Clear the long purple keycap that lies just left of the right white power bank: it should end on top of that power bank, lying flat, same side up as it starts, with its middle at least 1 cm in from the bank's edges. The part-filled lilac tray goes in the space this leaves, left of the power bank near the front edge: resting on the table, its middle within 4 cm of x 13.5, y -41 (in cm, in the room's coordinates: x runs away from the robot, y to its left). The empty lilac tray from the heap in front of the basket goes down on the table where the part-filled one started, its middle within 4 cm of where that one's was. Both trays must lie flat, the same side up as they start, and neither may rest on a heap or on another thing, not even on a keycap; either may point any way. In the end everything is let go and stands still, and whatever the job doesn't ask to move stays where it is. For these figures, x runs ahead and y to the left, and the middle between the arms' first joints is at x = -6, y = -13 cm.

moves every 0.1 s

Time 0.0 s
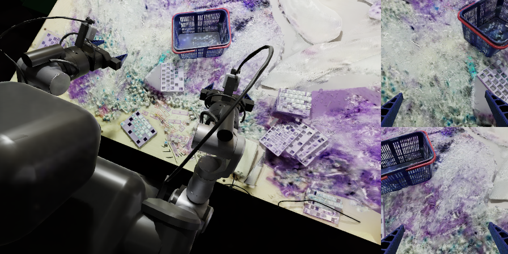C577 R533676325520556580597500476104e500674224 L432679363543558569585499448104e380675269

R499509487495500501489
R498517474490500503489
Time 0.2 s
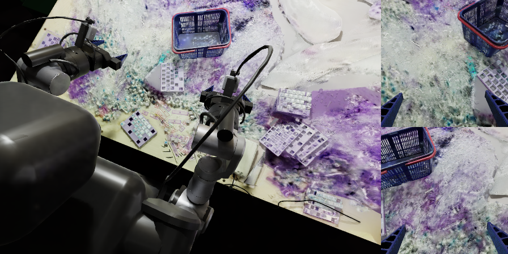C577 R532678321519560577597500476097e501673223 L432679363543558569585499448104e380675269

R499520469488500503493e522496483
R499519470489500503487e528494480
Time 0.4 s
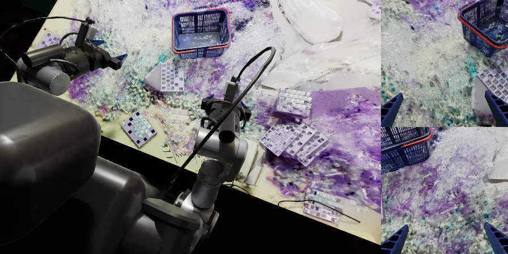C577 R532682315518567572597501476091e505673220 L432679363543558569585499448104e380675269

R498521469488500502488
R498520470488500502493
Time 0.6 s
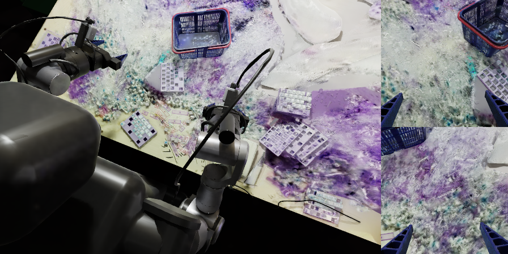C577 R531686309516573566597500476083e508672217 L432679363543558569585499448104e380675269

R497520470488500503487e521492484
R498520469488500503488e525490481
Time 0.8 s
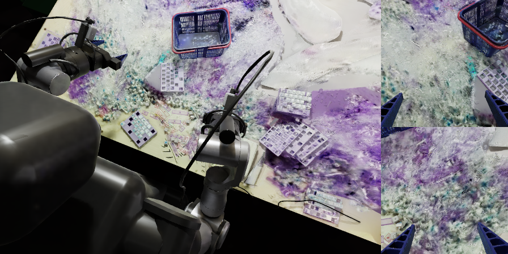C577 R531690303515579559597500476074e512670214 L432679363543558569585499448104e380675269

R499520468488499502493
R498520469488500503487
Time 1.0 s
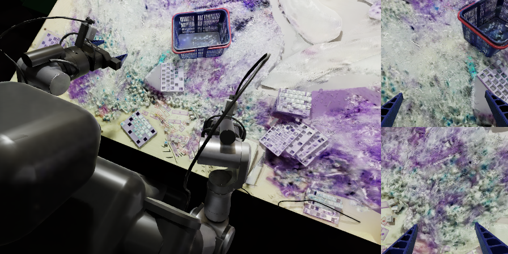C577 R530695297513584552597500476068e515669211 L432679363543558569585499448104e380675269

R498520469488501503488e517490485
R498520469488500503493e522487482
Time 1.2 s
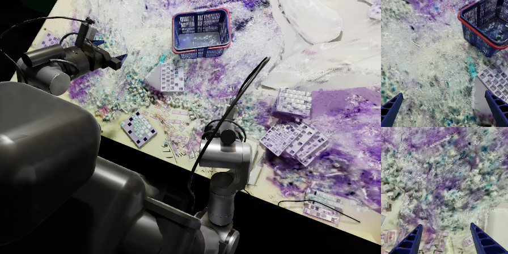C577 R530698290511588545597500476060e518667208 L432679363543558569585499448104e380675269

R499522468487499503487
R498522468487500503488
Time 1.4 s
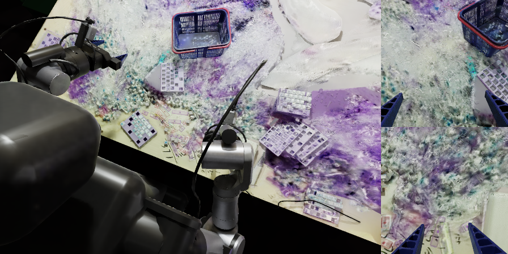C577 R530703284509592537597500476052e521665206 L432679363543558569585499448104e380675269

R498519471489501503493e515488486
R498513481493500502500e519485487
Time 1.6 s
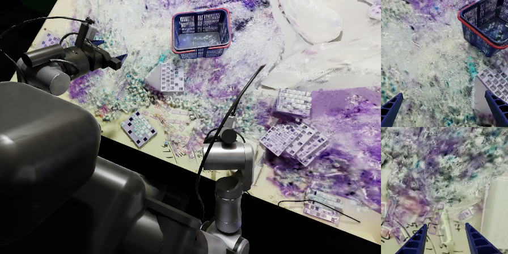C577 R529706279507595531597500476048e523663203 L432679363543558569585499448104e380675269

R500511484494500501488
R498511485494500502488
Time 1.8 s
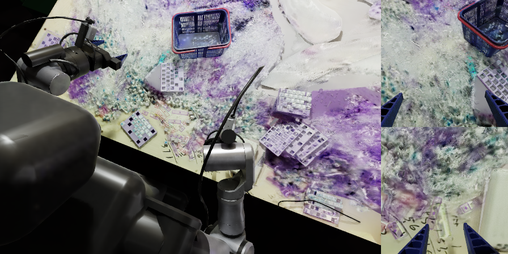C577 R529708276506596527597500476041e525661202 L432679363543558569585499448104e380675269

R499510485494500502492e515488493
R500508487495500501500e520484493
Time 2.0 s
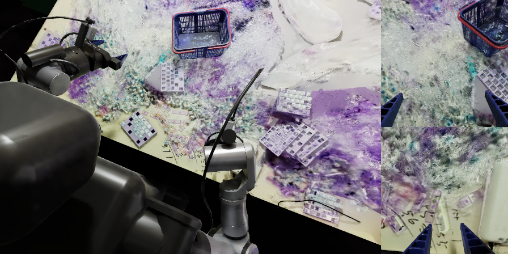C577 R529709274505597524597501476036e528659200 L432679363543558569585499448104e380675269

R501507489496500500500
R499506492497500501500
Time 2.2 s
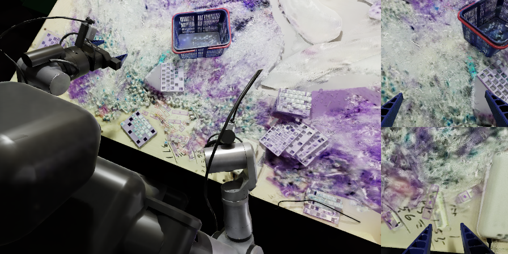C577 R529711272505598521597500476036e530657200 L432679363543558569585499448104e380675269

R499505494497500501500e514487497
R500504494e519483497
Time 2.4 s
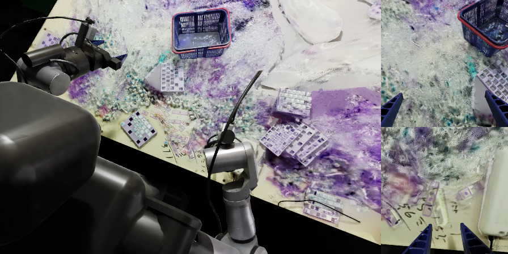C577 R529712271504598520597501476036e532655199 L432679363543558569585499448104e380675269

R501504494498500500500
R499504494497500501500
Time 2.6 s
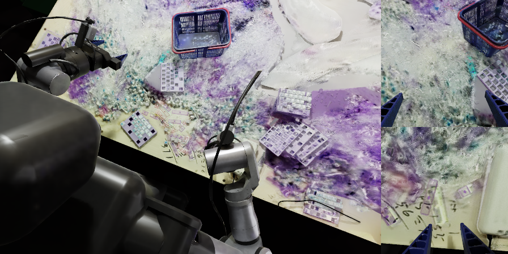C577 R529712269504598518597500476036e535653198 L432679363543558569585499448104e380675269

R499504494e514486500
R500502497e513486499
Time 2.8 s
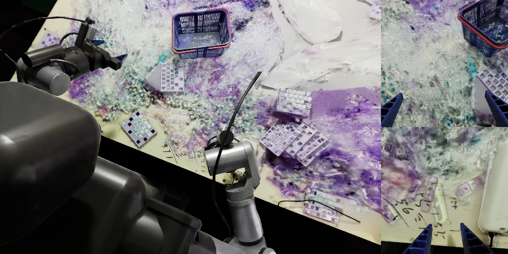C577 R528713268504598517597501476036e537651198 L432679363543558569585499448104e380675269

R501501499
hold
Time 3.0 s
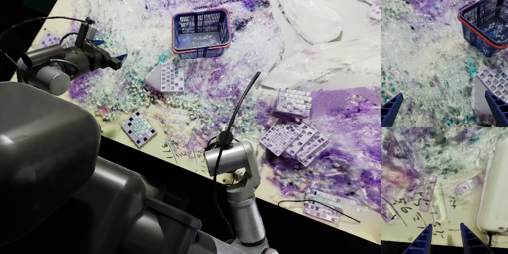C577 R529713268504599517597500476036e537650198 L432679363543558569585499448104e380675269

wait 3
R494509503500507500500
R488517505500513500500
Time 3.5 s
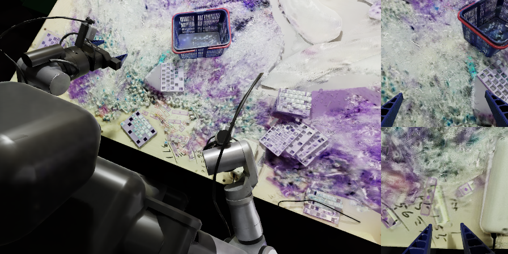C577 R527715269505598517595500469036e536652199 L432679363543558569585499448104e380675269

R483521505499515501500e493511510
R484521505499515500500e496508510
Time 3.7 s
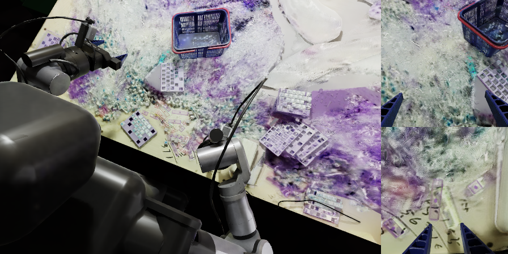C577 R524719270507599516591500458036e534654201 L432679363543558569585499448104e380675269

R491513503500508499500
R492512502500505500495
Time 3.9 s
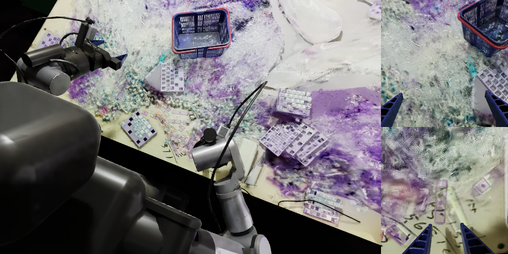C577 R522722271508598515589500454035e533656203 L432679363543558569585499448104e380675269

R494513503500507500495
R493514502500507501500e500501505
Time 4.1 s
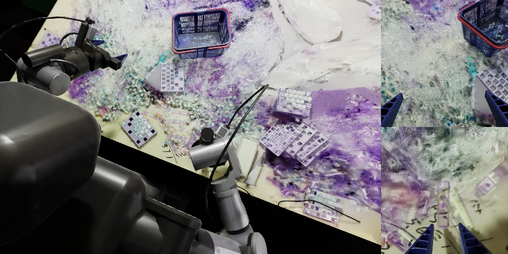C577 R520725272508598515586500449032e532657203 L432679363543558569585499448104e380675269

R497508501500504500500e506496504
R500506499
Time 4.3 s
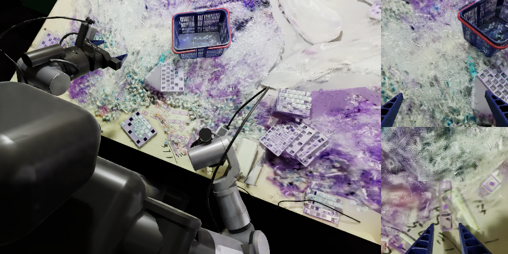C577 R520726272509599515585500447032e533656204 L432679363543558569585499448104e380675269

R500507500
R500508500
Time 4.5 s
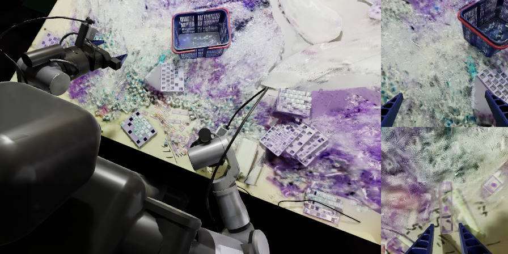C577 R520728272509598515585500447032e533657204 L432679363543558569585499448104e380675269

R500507500
R500506499e505496501
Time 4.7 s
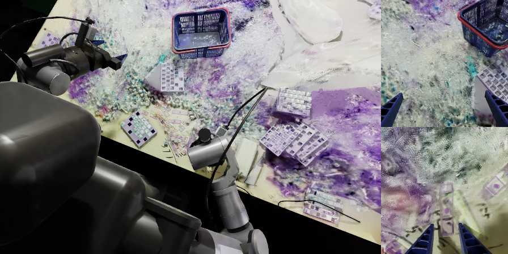C577 R520729272509598515585500447032e533657204 L432679363543558569585499448104e380675269

R500506499e506495501
R501506500
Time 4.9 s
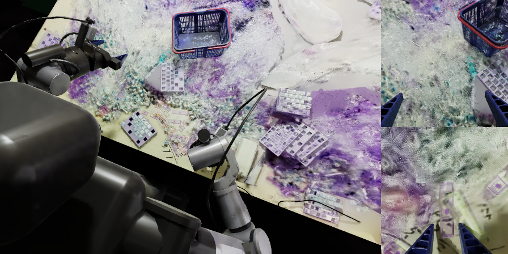C577 R520730272509599515585500447032e534656204 L432679363543558569585499448104e380675269

R500504500
hold
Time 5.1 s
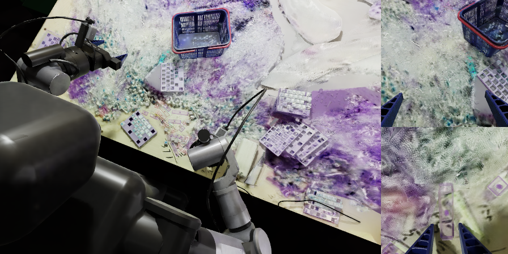C577 R520731272509599514585500447032e534656204 L432679363543558569585499448104e380675269

hold
hold
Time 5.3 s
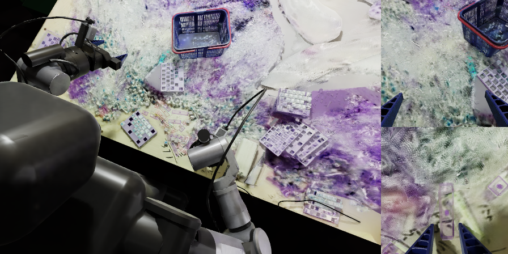C577 R520731272509599515585500447032e534656204 L432679363543558569585499448104e380675269

R501500500500500500477
R500500500500500500477
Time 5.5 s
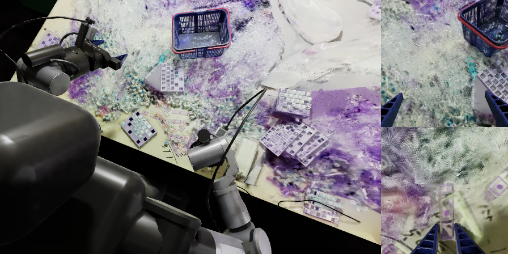C577 R520731272509599515585500447019e534656204 L432679363543558569585499448104e380675269

R500500500500500500487
R501500500500500500493
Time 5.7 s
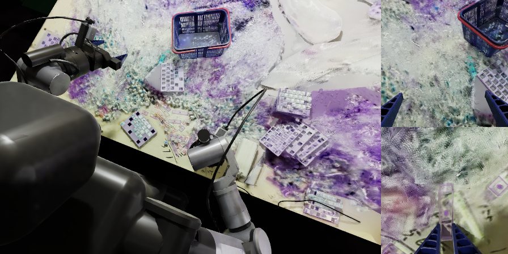C577 R520731272509599515585500447016e534656204 L432679363543558569585499448104e380675269

R501500500500500500493
R500500500500500500493
R503490499
R506480499
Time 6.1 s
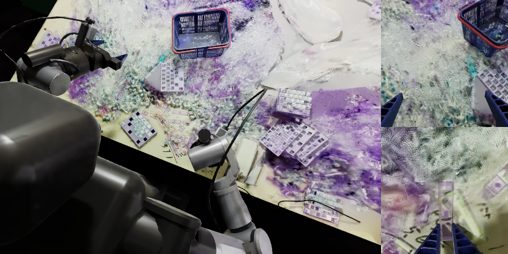C577 R520729271509599514585500447016e535655204 L432679363543558569585499448104e380675269

R508474500
R507474500
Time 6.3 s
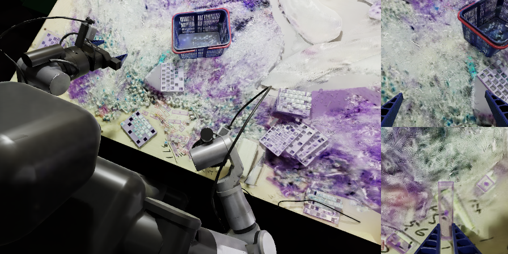C577 R522724271509599514585500447016e537653204 L432679363543558569585499448104e380675269

R505484501e511489501
R503494501e508493501
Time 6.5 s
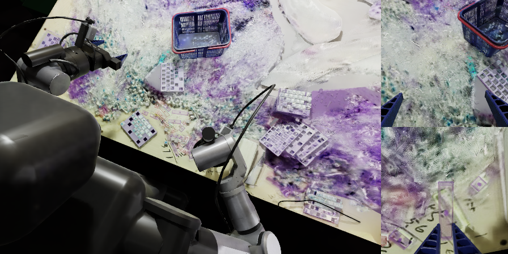C577 R523721271509599514585500447016e538652204 L432679363543558569585499448104e380675269

hold
hold
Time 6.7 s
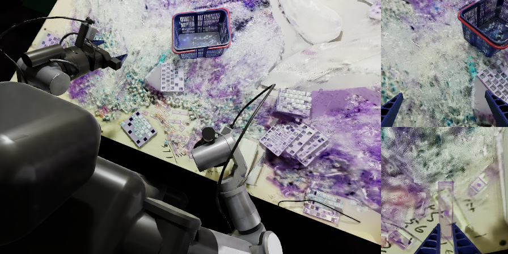C577 R523721271509599515585500447016e539651204 L432679363543558569585499448104e380675269

hold
R514497498500498500490
R529496495500497500490
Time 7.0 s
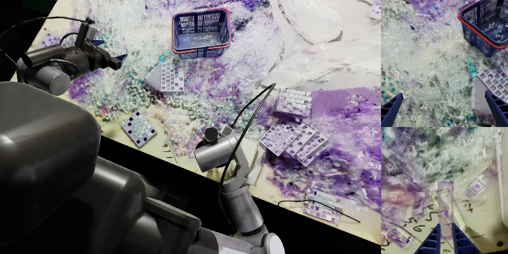C577 R526720271508599515586501449016e540649203 L432679363543558569585499448104e380675269

R534496494500498499490
R533496493500498500490
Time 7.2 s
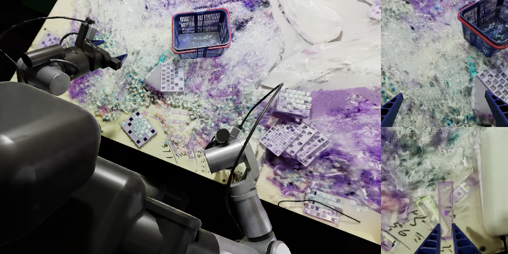C577 R532719270508599515587501451016e543645201 L432679363543558569585499448104e380675269

R535496493500497500490
R534496494
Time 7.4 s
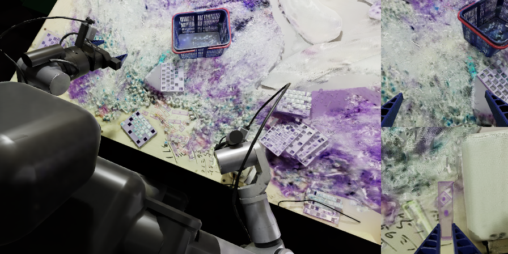C577 R539719269507598516588501453016e545641199 L432679363543558569585499448104e380675269

R529498495500498499490
R526499495
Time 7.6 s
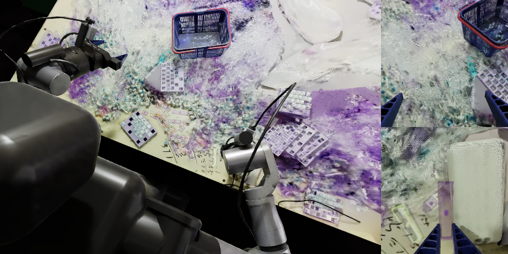C577 R544718268507598516589501455016e546638197 L432679363543558569585499448104e380675269

R524500494499499500490
R519500496499499500490
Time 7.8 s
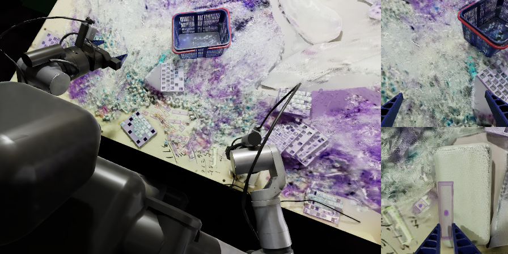C577 R548718267507599516590501456016e547637197 L432679363543558569585499448104e380675269

R514503497
R510505498
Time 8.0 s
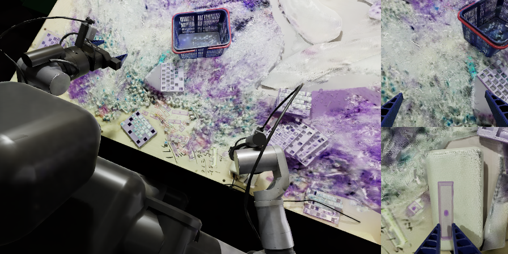C577 R551719267507599516590500456016e547636196 L432679363543558569585499448104e380675269

R508506498
R507505498
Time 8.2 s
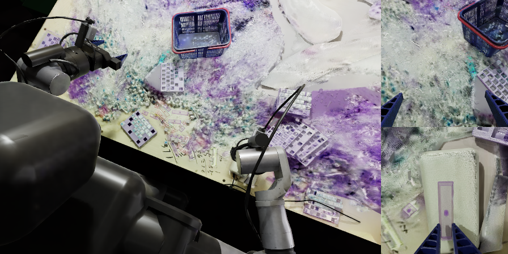C577 R552720267507599516590500456016e547636196 L432679363543558569585499448104e380675269

R505505498
R505505498
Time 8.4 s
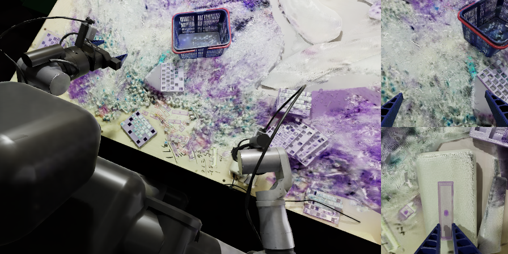C577 R553721266507598516590500456016e547636196 L432679363543558569585499448104e380675269

R504504498
R502504499
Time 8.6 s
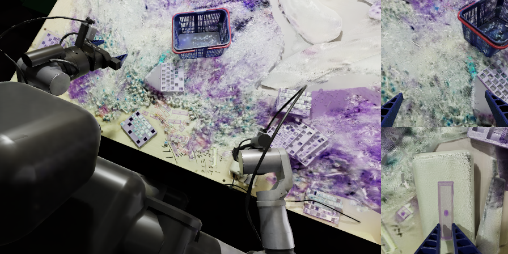C577 R554721266507599516590500456016e547636196 L432679363543558569585499448104e380675269

R501504499
R501503499500500500515
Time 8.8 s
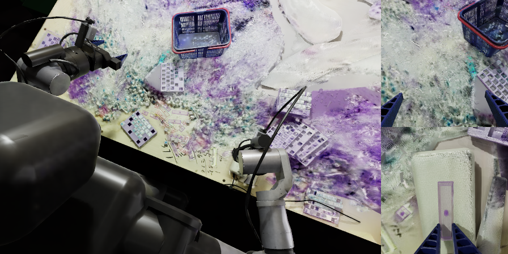C577 R554722266507599515590500456017e546637196 L432679363543558569585499448104e380675269

R501501500500500500515
R500501500500500500512
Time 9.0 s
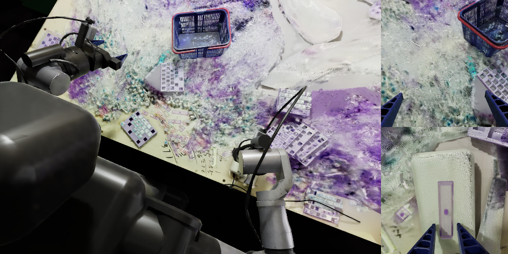C577 R554722266507599516590500456028e546637196 L432679363543558569585499448104e380675269

hold
hold
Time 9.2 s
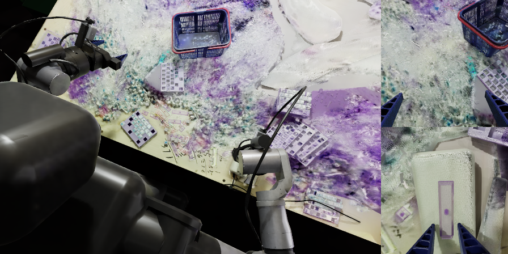C577 R554722266507599516590500456029e546637196 L432679363543558569585499448104e380675269

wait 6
R495483501
R489466503
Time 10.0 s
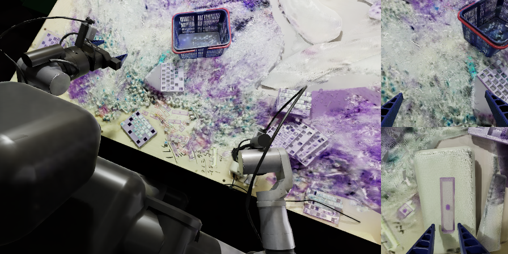C577 R552718266507599515590500456029e547636196 L432679363543558569585499448104e380675269

R479472509501501499508
R469487511501503499508
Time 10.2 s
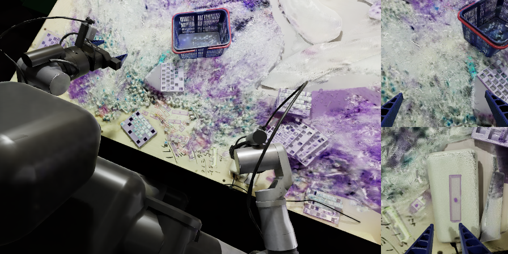C577 R548714268508598515589500454034e548635197 L432679363543558569585499448104e380675269

R468495510500502501500
R469497511500502501508
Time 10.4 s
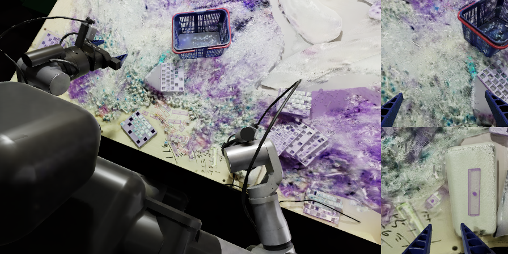C577 R542713269508599515588500452038e547638200 L432679363543558569585499448104e380675269

R467499511500503500507
R462499512501503500500
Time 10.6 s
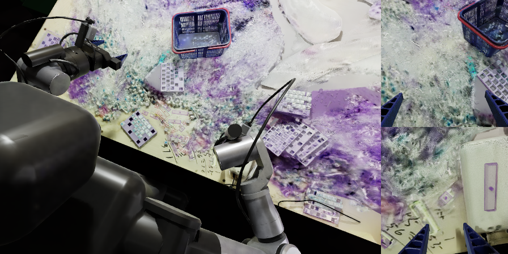C577 R535713271509599514586500449043e546641203 L432679363543558569585499448104e380675269

R477499508
R477499508500501500508
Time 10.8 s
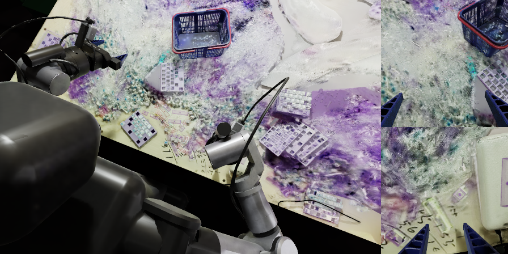C577 R531713273509599515585500448045e545644206 L432679363543558569585499448104e380675269

R471500509500503500508e499508522
R462500512501503501505e499508527
